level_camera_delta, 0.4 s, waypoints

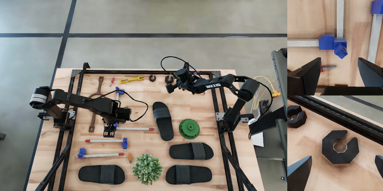R 192 1013 579, -36 72 59, 85 0 52, 78. L -168 959 283, -3 100 -1, -2 -1 -100, 46. Camera 1054, 0 90 43, 100 0 0

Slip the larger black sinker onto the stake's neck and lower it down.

R482529528501499500497 L500500500500500500499
